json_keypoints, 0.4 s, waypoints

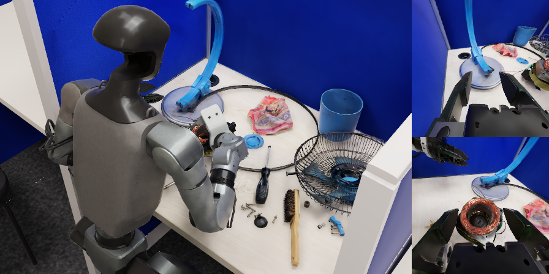R 259 21 93, 33 85 -40, 94 -32 10, 81. L 272 227 107, 92 -29 -26, -30 -95 1, 50. Camera -477 -667 992, 54 50 -67, 68 -73 0
{"right": {"points": [219.1, -81.1, 140.9, 211.1, 37.6, 88.0, 306.5, 5.2, 97.7]}, "left": {"points": [161.3, 261.6, 138.1, 261.5, 193.3, 107.8, 282.4, 259.7, 107.1]}}

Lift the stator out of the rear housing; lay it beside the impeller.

{"right": {"points": [221.7, -72.9, 136.3, 212.8, 46.0, 83.6, 308.9, 14.1, 93.7]}, "left": {"points": [161.0, 261.3, 138.1, 261.3, 193.0, 107.8, 282.1, 259.7, 107.2]}}
